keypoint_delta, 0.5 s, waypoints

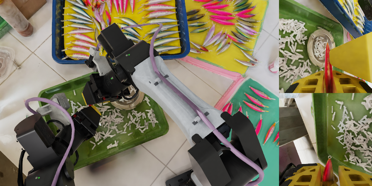R -125 635 133, -66 68 -31, 64 73 25, 22. L -123 642 103, 39 59 71, 62 -73 27, 8. Camera 768, 0 97 23, 100 0 0

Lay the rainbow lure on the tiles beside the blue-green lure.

R659467545560566517573543549 L348495455434577453434549453
